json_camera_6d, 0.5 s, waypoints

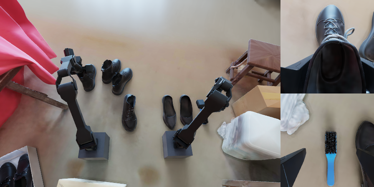R 459 115 1024, 7 75 65, -100 6 3, 86. L -424 -158 1145, 2 11 99, 100 -6 -2, 55. Camera 1085, 1 -46 -89
{"right": {"position": [0.459, 0.115, 1.024], "rotation": [0.015, 0.655, -0.755, -0.998, 0.061, 0.032], "gripper": 0.086}, "left": {"position": [-0.424, -0.158, 1.145], "rotation": [-0.061, -0.992, 0.114, 0.998, -0.063, -0.016], "gripper": 0.055}}

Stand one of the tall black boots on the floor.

{"right": {"position": [0.459, 0.115, 1.024], "rotation": [0.015, 0.655, -0.755, -0.998, 0.060, 0.032], "gripper": 0.086}, "left": {"position": [-0.390, -0.108, 1.004], "rotation": [-0.326, -0.881, 0.344, 0.945, -0.304, 0.117], "gripper": 0.014}}
